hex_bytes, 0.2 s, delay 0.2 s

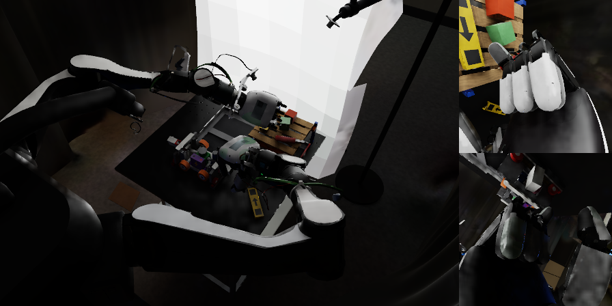R 0 815 584, -55 80 -22, 49 10 -86, 38, tips 36 102 71, 37 40 76, 23 74 6, 39 72 -7, 54 70 -19. L 105 759 784, 13 97 22, 87 0 -49, 38, tips 35 -105 75, 36 -41 78, 19 -74 13, 34 -73 -1, 49 -73 -14. Camera 899, 0 77 64, 100 0 0

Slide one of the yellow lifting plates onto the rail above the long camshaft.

7F182380076B87481287D800800800800800800800800800800800800800800800800800800800800800A21800800800800800800800800800800800800800800800
